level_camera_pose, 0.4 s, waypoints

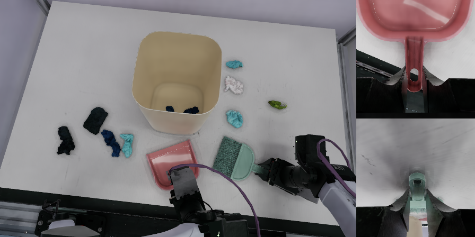R 277 734 38, -10 99 4, -42 -1 -91, 24. L 37 718 -48, -17 87 47, 94 0 35, 26. Camera 746, 1 96 28, 100 -2 0
R569683259490599504458499409024 L509679238483587547594500535026

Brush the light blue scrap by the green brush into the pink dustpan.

R569669260490599504458500409000 L509668238482587546594500535000
